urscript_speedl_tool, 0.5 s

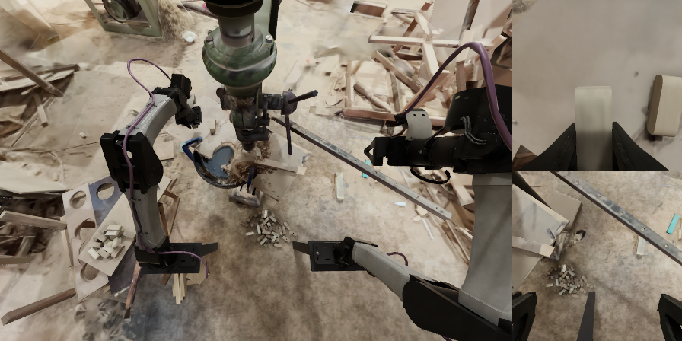R 353 420 211, -1 89 45, 100 1 0, 90. L -271 658 476, -4 95 32, 99 0 13, 22. Camera 720, 1 94 35, 100 -1 0

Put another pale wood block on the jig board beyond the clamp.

speedl(in_tool([0.000, 0.000, 0.000, 0.00, 0.00, 0.00]), a=5) # right
rq_move(0) # right
speedl(in_tool([-0.017, 0.004, 0.063, -0.02, 0.00, 0.09]), a=5) # left
rq_move(255) # left
